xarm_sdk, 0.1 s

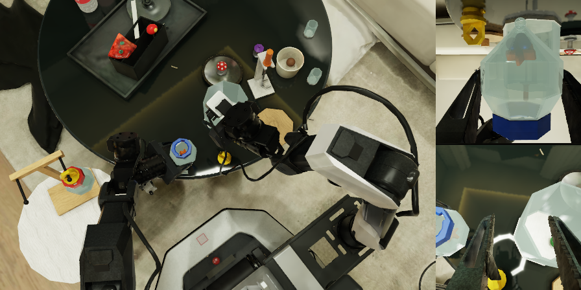R 429 -197 188, 81 14 -56, 20 -98 4, 45. L 423 -88 96, 1 -82 -57, 100 2 0, 66. Camera 167 -18 992, 23 -17 -96, -59 -81 0
right.set_servo_cartesian([428.8, -196.7, 188.3, 175.6, -55.6, 15.1])
right.set_gripper_position(375)
left.set_servo_cartesian([422.8, -88.2, 96.1, -179.7, 55.0, 91.4])
left.set_gripper_position(555)

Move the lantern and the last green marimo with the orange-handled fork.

right.set_servo_cartesian([430.1, -233.0, 189.7, 175.7, -58.3, 7.6])
right.set_gripper_position(378)
left.set_servo_cartesian([422.9, -88.3, 96.2, -179.8, 55.1, 91.3])
left.set_gripper_position(434)
